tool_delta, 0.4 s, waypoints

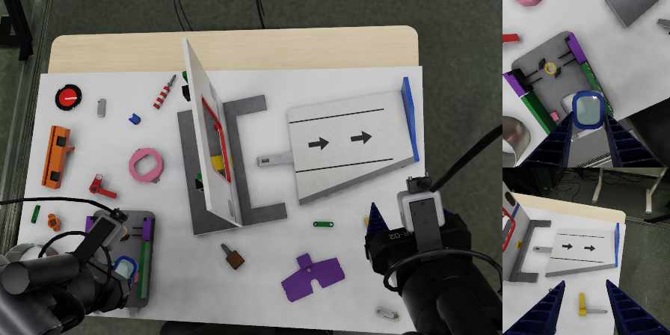R 118 655 86, -17 67 73, 97 0 23, 56. L -333 774 -15, 8 99 15, 87 0 -49, 41. Camera 856, -13 97 21, 99 13 0

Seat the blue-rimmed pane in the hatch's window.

R500500500500500500501 L481478505508499454459
